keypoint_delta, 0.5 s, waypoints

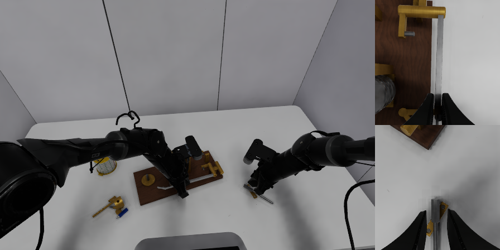R 192 570 362, -33 91 26, 60 -1 80, 19. L -15 563 354, 37 92 10, 33 -3 -94, 7. Camera 635, -1 69 73, 100 1 0

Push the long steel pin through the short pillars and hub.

R500500500497500496503500503 L503500512505497519508495506
